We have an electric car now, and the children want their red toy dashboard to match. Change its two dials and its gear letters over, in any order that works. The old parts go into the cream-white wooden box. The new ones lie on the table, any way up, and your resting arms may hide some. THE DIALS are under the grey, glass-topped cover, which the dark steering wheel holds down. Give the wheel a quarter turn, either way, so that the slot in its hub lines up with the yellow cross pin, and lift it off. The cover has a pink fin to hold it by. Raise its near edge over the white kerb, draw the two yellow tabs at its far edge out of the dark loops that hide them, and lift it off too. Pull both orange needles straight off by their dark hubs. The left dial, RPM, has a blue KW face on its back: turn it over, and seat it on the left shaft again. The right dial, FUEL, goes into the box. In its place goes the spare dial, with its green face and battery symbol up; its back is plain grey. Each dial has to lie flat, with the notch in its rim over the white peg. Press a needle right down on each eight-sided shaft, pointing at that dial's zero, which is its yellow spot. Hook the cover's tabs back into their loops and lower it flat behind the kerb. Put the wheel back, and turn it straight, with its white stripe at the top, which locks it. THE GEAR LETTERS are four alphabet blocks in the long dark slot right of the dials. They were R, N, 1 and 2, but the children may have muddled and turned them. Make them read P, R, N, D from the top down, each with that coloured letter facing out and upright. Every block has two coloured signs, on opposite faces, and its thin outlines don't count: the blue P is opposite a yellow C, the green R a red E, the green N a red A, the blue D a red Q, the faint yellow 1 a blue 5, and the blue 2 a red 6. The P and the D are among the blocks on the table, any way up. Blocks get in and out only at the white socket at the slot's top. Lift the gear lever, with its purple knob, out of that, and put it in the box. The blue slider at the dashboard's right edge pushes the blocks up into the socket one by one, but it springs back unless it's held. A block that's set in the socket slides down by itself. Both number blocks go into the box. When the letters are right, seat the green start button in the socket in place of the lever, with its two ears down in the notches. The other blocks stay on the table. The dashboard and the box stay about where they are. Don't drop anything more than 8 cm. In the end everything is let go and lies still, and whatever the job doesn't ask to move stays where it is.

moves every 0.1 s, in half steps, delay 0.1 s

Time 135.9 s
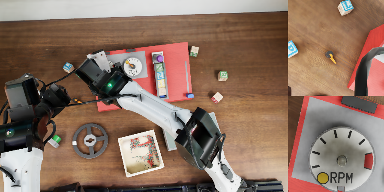C570 R470691341485577562591487539089 L437665309489580559577470556085

hold
R499502503
R499504507500502500500
R498506512
R499506509
R502506506
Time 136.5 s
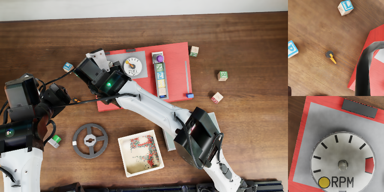C570 R470690342485576563591487538089 L437665309489580559577470556085

R504502505
R504502505
R504502505
R504502505
R504502505
R504502505
R503502503
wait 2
R500512511498502501500
R499522518
R498524520
R501520523498504501500
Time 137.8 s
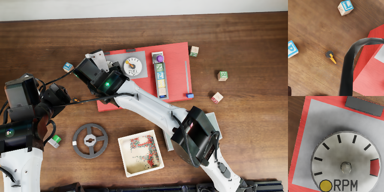C570 R469693342486577562591486538089 L437665309489580559577470556085

R500508526
R499504524
R500506522502504504500
R499508520
R499508520
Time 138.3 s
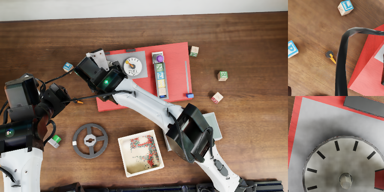C570 R469697345487577562592486537089 L437665309489580559577470556085

R502506521
R501500519
R502496514
R500494511
R500494511
